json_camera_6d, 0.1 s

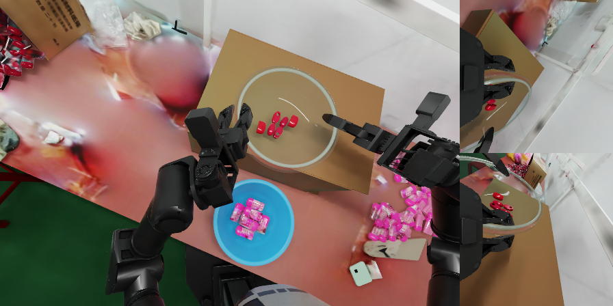R 291 -103 589, -42 -50 76, 82 14 55, 23. L 23 -124 542, 21 -75 63, 93 -5 -37, 26. Camera 910, 14 -20 -97
{"right": {"position": [0.291, -0.103, 0.589], "rotation": [0.383, -0.854, -0.351, 0.823, 0.143, 0.549], "gripper": 0.023}, "left": {"position": [0.023, -0.124, 0.542], "rotation": [-0.308, -0.657, -0.688, 0.928, -0.050, -0.368], "gripper": 0.026}}

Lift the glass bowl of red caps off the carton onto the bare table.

{"right": {"position": [0.277, -0.099, 0.581], "rotation": [0.377, -0.855, -0.355, 0.822, 0.132, 0.554], "gripper": 0.000}, "left": {"position": [0.008, -0.117, 0.538], "rotation": [-0.316, -0.650, -0.691, 0.929, -0.064, -0.365], "gripper": 0.000}}
